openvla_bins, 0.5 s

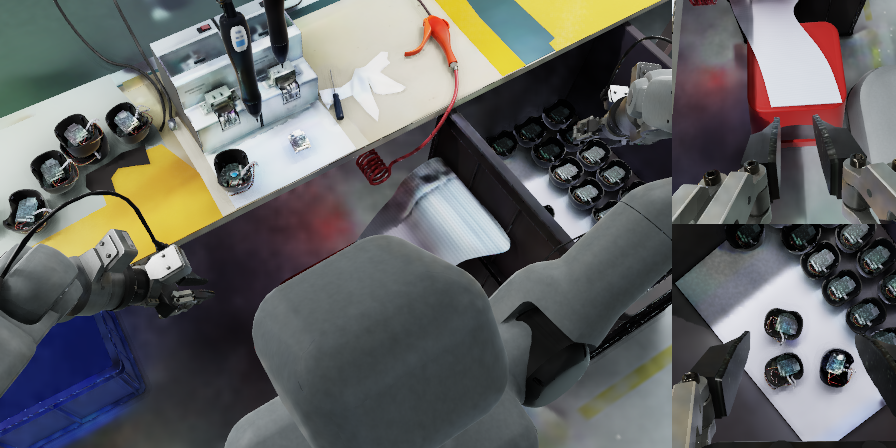R 527 -167 1305, 4 14 99, 99 10 -6, 70. L -206 103 1004, 49 12 87, 52 76 -40, 21. Camera 1089, 0 -47 -88

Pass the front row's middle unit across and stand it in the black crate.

done
